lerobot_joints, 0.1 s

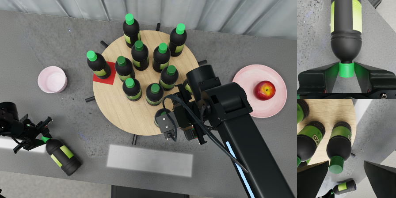R joints 17 117 104 -76 -17 -93, 365 -89 254, -7 28 -96, -94 -34 -3, 58. L joints 31 138 87 -58 4 -11, 295 417 47, -24 -24 -94, -69 72 -1, 30. Camera 314 1 853, 18 1 -98, 0 -100 -1
{"right_j1.pos": 16.9, "right_j2.pos": 117.4, "right_j3.pos": 104.3, "right_j4.pos": -76.0, "right_j5.pos": -16.6, "right_j6.pos": -92.5, "right_grip.pos": 67, "left_j1.pos": 31.1, "left_j2.pos": 138.2, "left_j3.pos": 87.3, "left_j4.pos": -58.0, "left_j5.pos": 4.0, "left_j6.pos": -11.4, "left_grip.pos": 35}

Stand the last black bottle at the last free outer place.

{"right_j1.pos": 11.5, "right_j2.pos": 112.8, "right_j3.pos": 93.1, "right_j4.pos": -73.3, "right_j5.pos": -15.3, "right_j6.pos": -99.1, "right_grip.pos": 68, "left_j1.pos": 43.3, "left_j2.pos": 135.0, "left_j3.pos": 87.6, "left_j4.pos": -69.4, "left_j5.pos": 9.3, "left_j6.pos": -18.4, "left_grip.pos": 23}
